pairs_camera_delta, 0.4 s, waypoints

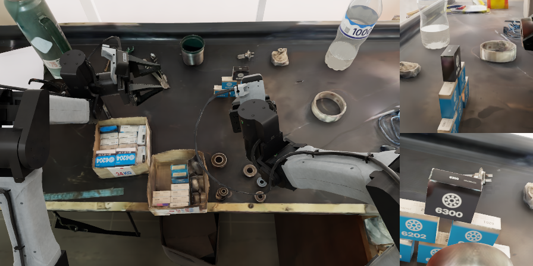R 121 -91 705, 1 -69 72, 97 -18 -18, 37. L -110 -140 723, 99 -15 5, 15 87 -47, 66. Camera 708, -3 -49 -87

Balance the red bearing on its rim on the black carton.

R: position x=-8 y=-18 z=-1 rotation rx=+6.5 ry=-8.0 rz=+9.3 grip=-4 | L: rotation rx=-0.1 ry=-0.2 rz=+0.1 grip=+1
